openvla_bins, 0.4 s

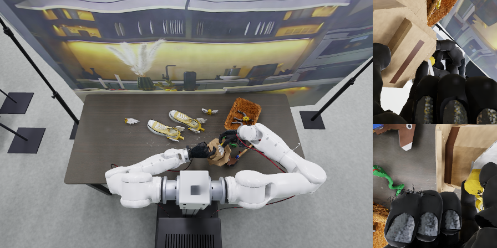R 216 126 1251, -70 69 17, 6 30 -95, 17, tips 10 -144 199, 7 -165 192, 2 -128 109, 15 -127 98, 24 -125 89. L 143 153 1253, 59 11 80, 72 -52 -46, 40, tips -22 133 195, -11 178 190, -18 123 105, -6 123 92, 0 126 80. Camera 1347, 2 -47 -88

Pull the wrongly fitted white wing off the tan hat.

129 128 128 116 141 136 0 128 128 128 128 128 128 128 128 128 128 128 128 128 128 128 128 130 126 140 116 121 0 128 128 128 128 128 128 128 128 128 128 128 128 128 128 128
